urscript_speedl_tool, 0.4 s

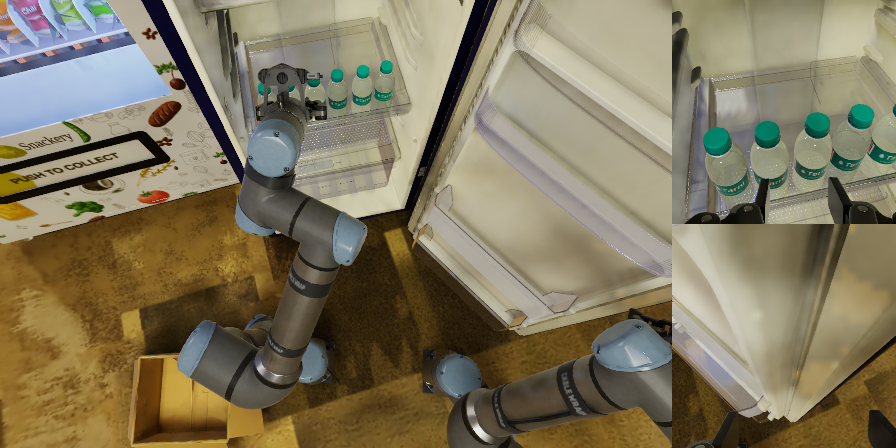R 528 763 66, 5 87 49, 99 0 -10, 87. L -119 751 508, -1 69 72, 100 2 -1, 43. Camera 1490, -4 95 30, 100 5 0

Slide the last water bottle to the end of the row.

speedl(in_tool([0.000, 0.000, 0.000, 0.00, 0.00, 0.00]), a=5) # right
rq_move(0) # right
speedl(in_tool([-0.005, 0.012, -0.006, -0.03, -0.01, 0.04]), a=5) # left
rq_move(131) # left
